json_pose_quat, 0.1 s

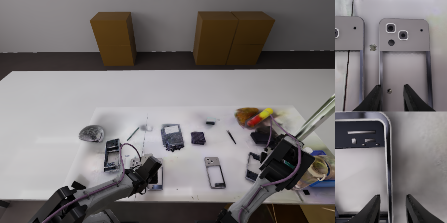R 260 -526 26, -3 2 -100, -48 -88 0, 26. L 233 84 58, 52 -8 -85, 0 -100 9, 23. Camera -88 -1 843, 69 -1 -72, -2 -100 0
{"right": {"position": [0.260, -0.526, 0.026], "rotation": [0.006, -0.968, 0.249, 0.016], "gripper": 0.026}, "left": {"position": [0.233, 0.084, 0.058], "rotation": [0.045, 0.961, 0.014, 0.271], "gripper": 0.023}}

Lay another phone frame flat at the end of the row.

{"right": {"position": [0.263, -0.526, 0.026], "rotation": [0.002, -0.969, 0.245, 0.016], "gripper": 0.014}, "left": {"position": [0.233, 0.082, 0.061], "rotation": [0.054, 0.959, 0.011, 0.277], "gripper": 0.024}}
